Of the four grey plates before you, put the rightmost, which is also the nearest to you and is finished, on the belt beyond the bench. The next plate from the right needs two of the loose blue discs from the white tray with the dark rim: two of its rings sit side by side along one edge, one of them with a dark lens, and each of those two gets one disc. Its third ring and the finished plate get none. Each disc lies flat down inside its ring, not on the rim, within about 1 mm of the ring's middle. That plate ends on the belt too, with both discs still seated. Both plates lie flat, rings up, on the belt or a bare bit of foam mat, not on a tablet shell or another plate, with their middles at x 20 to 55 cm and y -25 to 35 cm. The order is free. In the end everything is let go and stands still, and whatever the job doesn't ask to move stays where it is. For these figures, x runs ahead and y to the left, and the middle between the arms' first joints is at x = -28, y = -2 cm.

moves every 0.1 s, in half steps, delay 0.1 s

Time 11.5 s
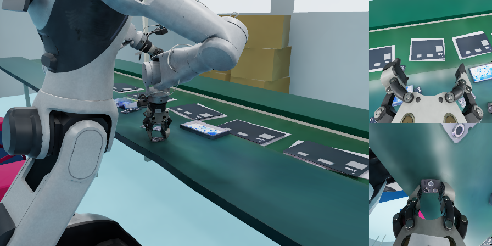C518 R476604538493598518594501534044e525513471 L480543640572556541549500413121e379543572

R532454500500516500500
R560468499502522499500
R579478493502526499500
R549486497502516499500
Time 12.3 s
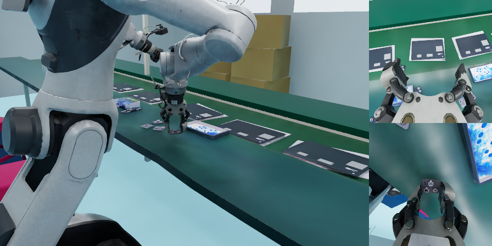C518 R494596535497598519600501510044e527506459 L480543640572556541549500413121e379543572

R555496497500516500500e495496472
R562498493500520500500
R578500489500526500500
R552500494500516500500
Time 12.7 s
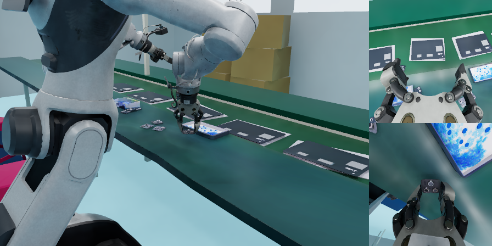C518 R507596534500598519600501497044e527504454 L480543640572556541549500413121e379543572

R554498495500516500500
R561496496500520500500
R581496492501526497500
R555496497502516499500
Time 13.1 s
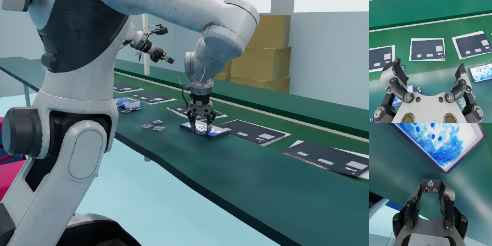C518 R518596532502598518599501484044e526503451 L480543640572556541549500413121e379543572

R552496511502516499500
R560496525500520500500
R574494532502524499500
R547494524502516499500e500512515
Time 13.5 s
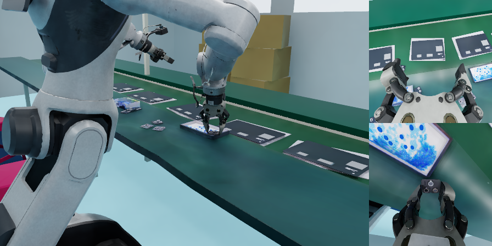C518 R530596534505598518595501470044e527503452 L480543640572556541549500413121e379543572

R543494530502516499500e498518522
R545500540501520502500
R558498550500524500500
R537496537502514499500
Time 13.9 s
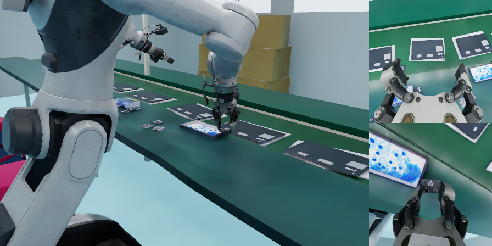C518 R540596539508598517590500457044e527505457 L480543640572556541549500413121e379543572

R538494540502514499500
R550496542501520502500
R561494553503524501500
R540492540502516499500
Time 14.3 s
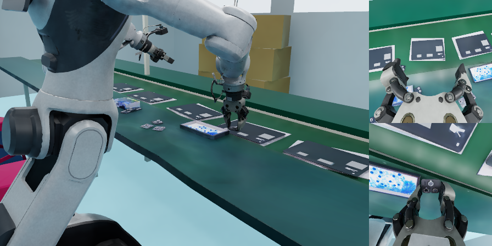C518 R550596545510598516584500446044e528507465 L480543640572556541549500413121e379543572

R529516533502516499500
R531540533502520499500
R531546528501522502500
R510546518501512502500
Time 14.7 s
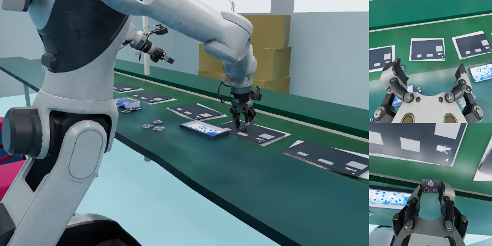C518 R558601551513598515576500435044e527510474 L480543640572556541549500413121e379543572

R500540511e482530520
R493538505e484526513
R493532503
R493524505
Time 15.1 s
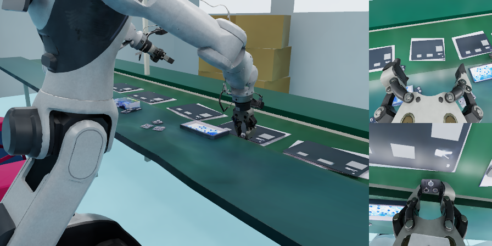C518 R559609552513598514574500432044e524515478 L480543640572556541549500413121e379543572

R493518505
R495514504
R495514504
R495516504
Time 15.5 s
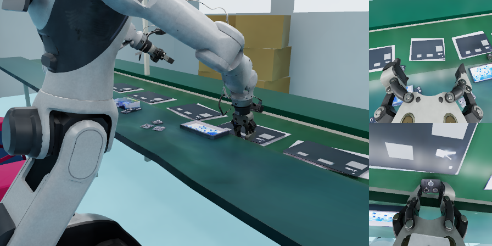C518 R559612552513598514574500432044e523516480 L480543640572556541549500413121e379543572

R495516504
R495510504
R495504504
R495500504
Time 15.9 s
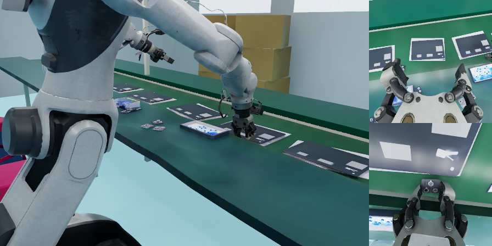C518 R559615552513598514573500432044e522517481 L480543640572556541549500413121e379543572

R497500503
R497500503
R497500503
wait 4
R500500500500500500514
R500500500500500500512
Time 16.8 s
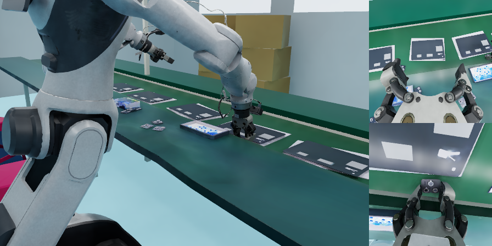C518 R559615553513598515574500432045e522517481 L480543640572556541549500413121e379543572

R500500500500500500509
hold
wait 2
R500476500
R500454500
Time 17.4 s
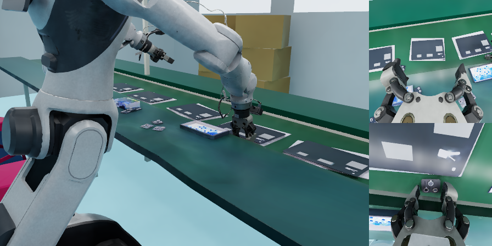C518 R558614553513598515574501433055e522517481 L480543640572556541549500413121e379543572

R504424500500494500500
R506408500500490500500
R492424508501478497500
R476452510501468497500
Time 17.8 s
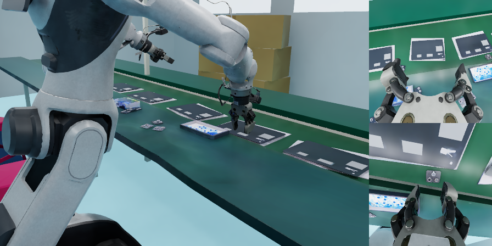C518 R557601554511598515578501437055e526512477 L480543640572556541549500413121e379543572

R459480511499462498500
R455490512499462498500
R451496512499462498500e497506497
R452496514500462500500e497508497
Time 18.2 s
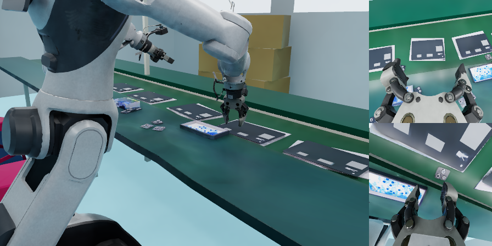C518 R548597557507598518592501460055e527509475 L480543640572556541549500413121e379543572

R447500513501464502500
R448500515500462500500
R446500516499462498500
R449498517499462498500
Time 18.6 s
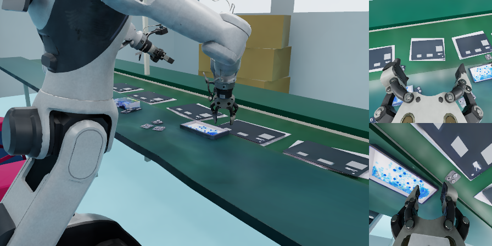C518 R538597560501598519599501486055e527510475 L480543640572556541549500413121e379543572

R449496517500462500500
R449496517500462500500
R449498519496462495500
R449498517491462493500
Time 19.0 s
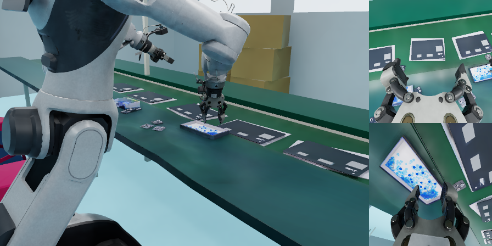C518 R527597564496598518599501513055e526510479 L480543640572556541549500413121e379543572

R448496520489462494500
R450496521490464496500
R471496514494478496500
R477498512496482495500
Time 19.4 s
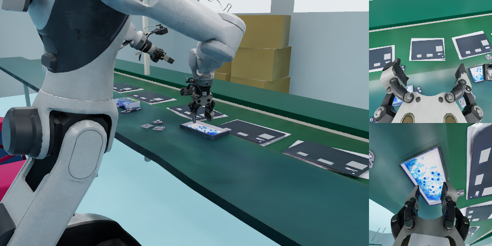C518 R516597568495599510593501537055e525510487 L480543640572556541549500413121e379543572

R478498509494480496500
R472498512494480496500
R484498509496486495500
R487502505497488497500
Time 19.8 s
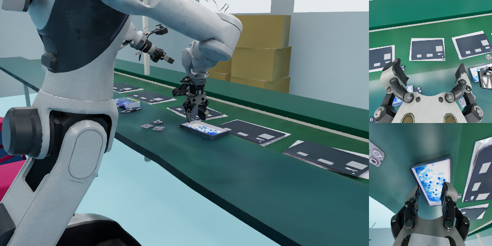C518 R511597569496600506587500548055e524510492 L480543640572556541549500413121e379543572

R491504504497488497500e501484523
R492504506497488497500e500482526
R494504507496488495500
R493504505497488497500
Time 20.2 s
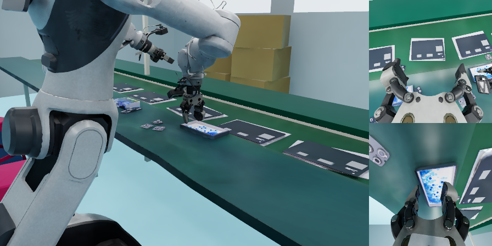C518 R508598570497600503583501556055e524508495 L480543640572556541549500413121e379543572

R491504504497488497500
R497502503497494497500
Re501488513
R505498502e503486507
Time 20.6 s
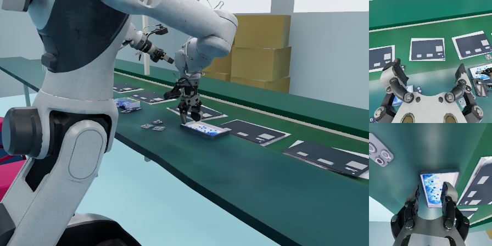C518 R506599571497600501579501561055e523508498 L480543640572556541549500413121e379543572

R509498501
R507498501
R504498500
R504500500
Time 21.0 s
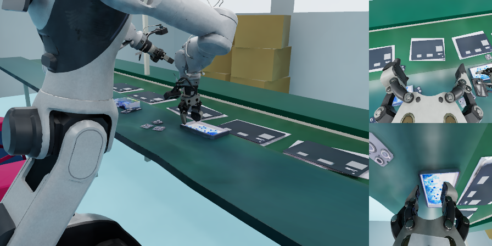C518 R506599571498600501579501561055e523507499 L480543640572556541549500413121e379543572

hold
hold
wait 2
R500500500500500500460
R500500500500500500460
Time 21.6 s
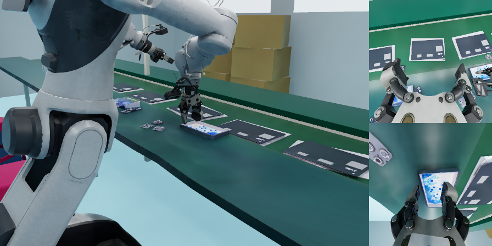C518 R507599571498600501579501561050e523506499 L480543640572556541549500413121e379543572

R500500500500500500469
R500500500500500500488
hold
hold
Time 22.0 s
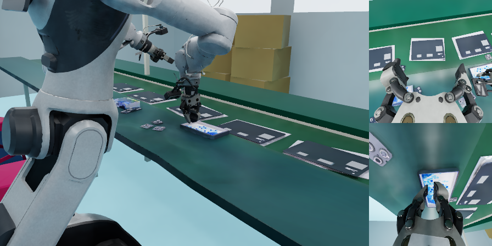C518 R507599571498600501579501561013e523506499 L480543640572556541549500413121e379543572

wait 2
R500508500
R500514500
R498518501
R496518500
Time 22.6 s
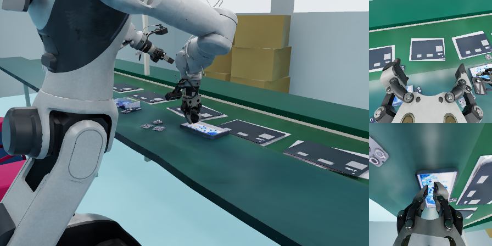C518 R508600571499600501580500560013e523507499 L480543640572556541549500413121e379543572

R496518500
R495518498
R493512499
R495506498
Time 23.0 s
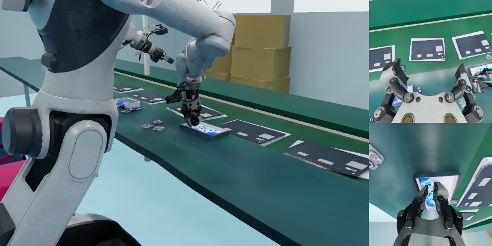C518 R508603571499600501580500560013e522508500 L480543640572556541549500413121e379543572

R496504500
R496502500
R495502498
R495502498
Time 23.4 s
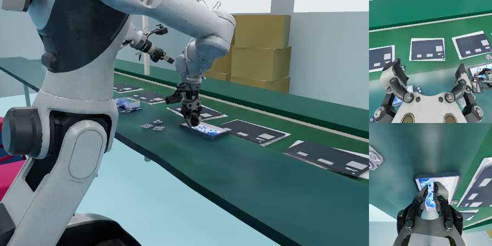C518 R508603572499600501580501560013e522508500 L480543640572556541549500413121e379543572

R496502500
hold
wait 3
R499500498500500500493
R499500498500500500493
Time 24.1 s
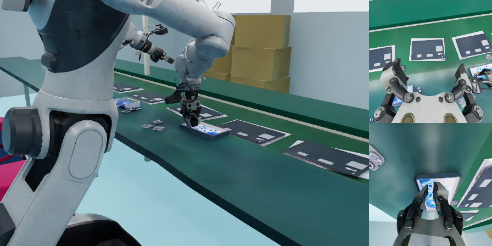C518 R507604572498600501580501561011e522508500 L480543640572556541549500413121e379543572

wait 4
R502500499500500500507
hold
hold
hold
R500480500
R498460501
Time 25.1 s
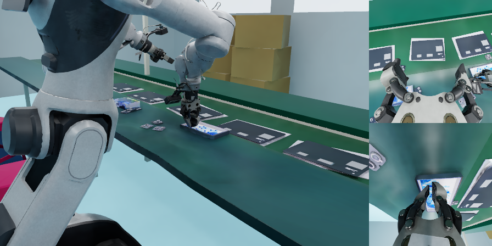C518 R507603571498600500579501561006e522508500 L480543640572556541549500413121e379543572

R467460505
R440472508
R430484503
R425492503
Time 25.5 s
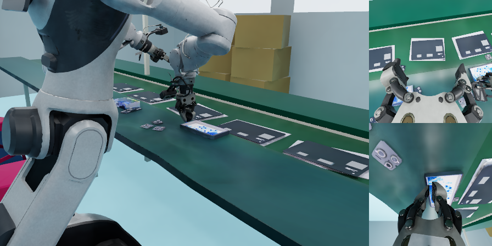C518 R501597571499600501580500560006e522507500 L480543640572556541549500413121e379543572

R425496501e489496526
R425498501e487492531
R456498503
R466504506
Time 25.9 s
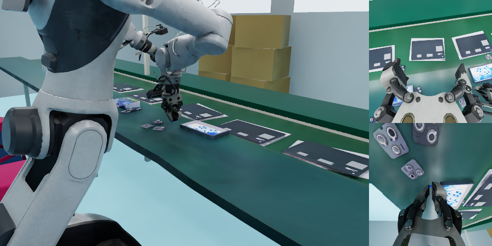C518 R487597571498600500580501560006e520507504 L480543640572556541549500413121e379543572

R465508504
R461512501e490496522
R468510500e491490521
R477506503
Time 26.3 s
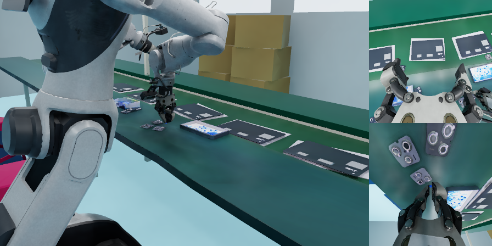C518 R481599571498600500580501560006e518507507 L480543640572556541549500413121e379543572

R483502505
R484502504
R490508502
R494514500e496492512
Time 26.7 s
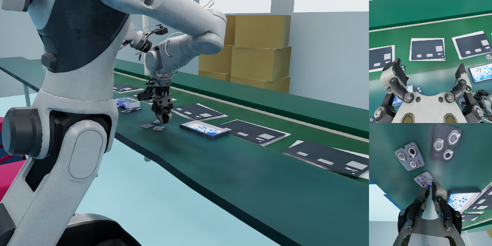C518 R479600571498600501580501561006e517507509 L480543640572556541549500413121e379543572

R496516502e496492512
R499508503
R500502504
hold
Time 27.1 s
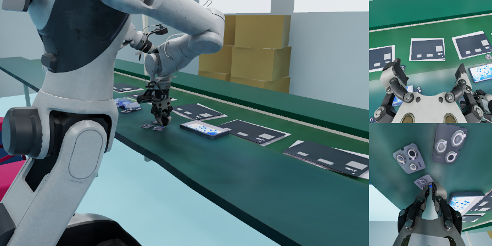C518 R478602571498600500580501561006e517507511 L480543640572556541549500413121e379543572

R497498503
R497498503
R497498503
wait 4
R503500501
R503502501
hold
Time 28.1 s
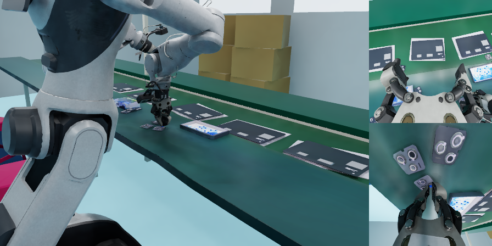C518 R478602571498600501579501561006e516506511 L480543640572556541549500413121e379543572

hold
hold
hold
R499502498
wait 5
R499500498500500500514
R499500498500500500508
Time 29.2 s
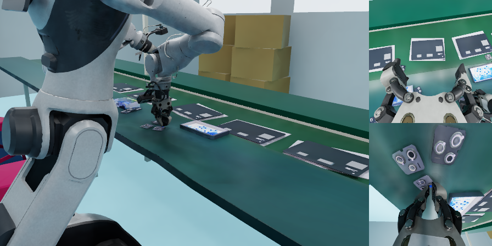C518 R478603571498600501579501561007e516506511 L480543640572556541549500413121e379543572

hold
hold
hold
hold
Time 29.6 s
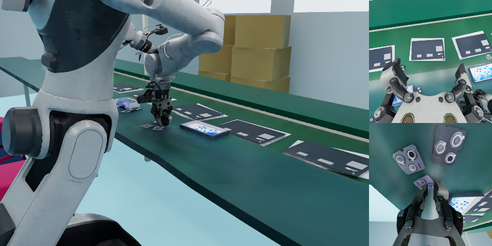C518 R478603571498600501579501561014e517506511 L480543640572556541549500413121e379543572

R506480500
R510460498
R540464496
R566480492
R577490487
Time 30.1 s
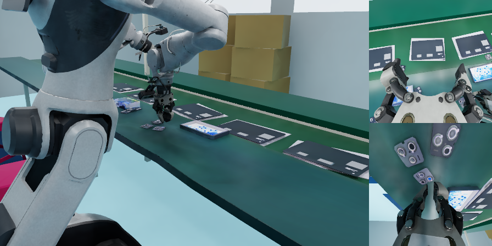C518 R482598570498600501579501561014e520503508 L480543640572556541549500413121e379543572

R574492486
R574494486
R576496485
R578498485
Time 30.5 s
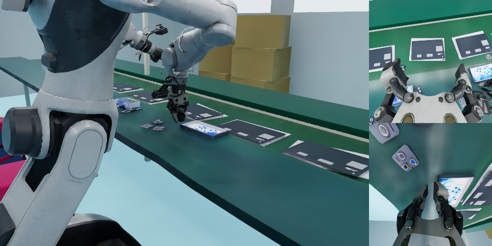C518 R496597567498600501579502561014e525500502 L480543640572556541549500413121e379543572

R577498487
R571498488
R549498493
R539500495
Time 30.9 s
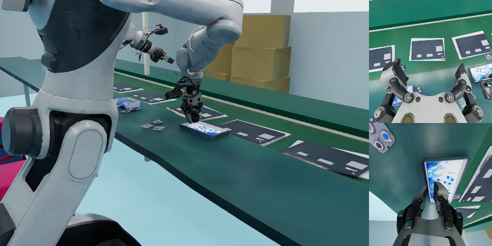C518 R509597564498600501579501561014e528498496 L480543640572556541549500413121e379543572

R534504494
R534504494
R529504497
R523502499
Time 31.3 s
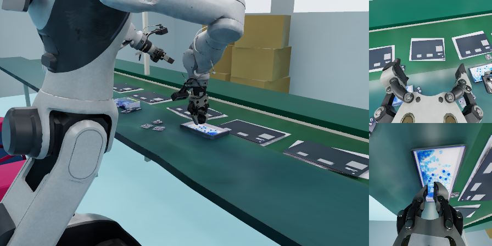C518 R515598563498600501579501561014e529497494 L480543640572556541549500413121e379543572

R521500498
R519500499
R519500499
R519502499
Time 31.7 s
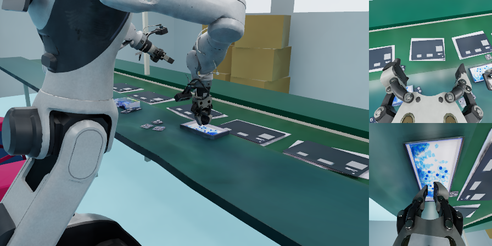C518 R518599562498600501579501561014e529497494 L480543640572556541549500413121e379543572

R514500498
R509498501
R505498502
R503498503
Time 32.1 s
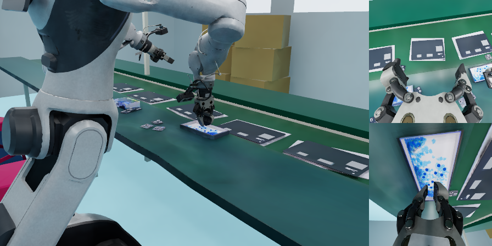C518 R520599562498600501579501561014e529497493 L480543640572556541549500413121e379543572

R503498503
R503498503
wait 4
R500508500
R500514500
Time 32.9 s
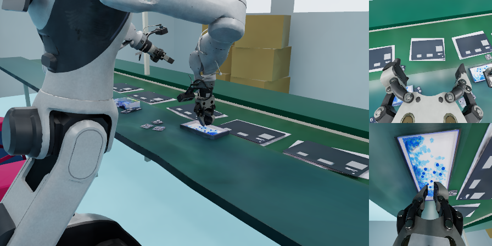C518 R520599562498600501580501561014e529497493 L480543640572556541549500413121e379543572

R497518499
R497518497
R497518497
R497518497
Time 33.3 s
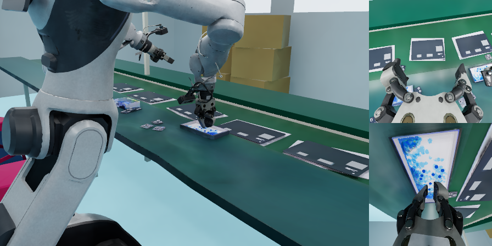C518 R521602562499600501580500561014e528498494 L480543640572556541549500413121e379543572

R497514497
R497508497
R497504497
R497504499
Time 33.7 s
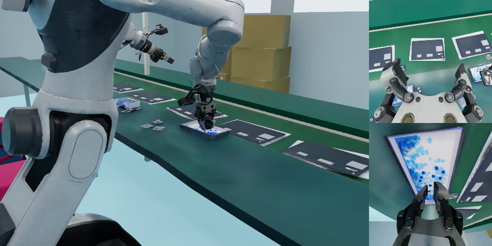C518 R521603562499600501580501561014e528499494 L480543640572556541549500413121e379543572

R497504499
R497502499
hold
R497502499500500500492
R497502499500500500492
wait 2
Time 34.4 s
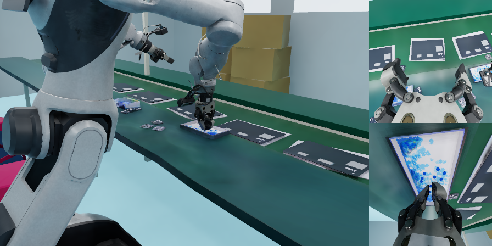C518 R520604562498600501579501561006e528499494 L480543640572556541549500413121e379543572

hold
hold
R502500499500500500507
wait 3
R497478499
R494456500
R468458507
R444470512
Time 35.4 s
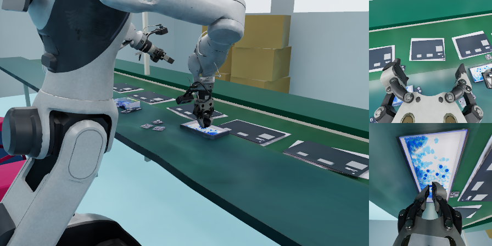C518 R519600561498600500579501561006e529498494 L480543640572556541549500413121e379543572

R424482510
R449488508
R448494506e492514508
R440496506
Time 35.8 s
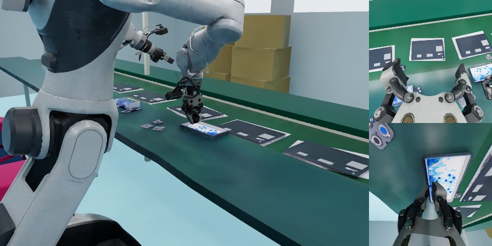C518 R508597563499600501580501561006e528498495 L480543640572556541549500413121e379543572

R418498511
R445496508
R447496507
R438496508
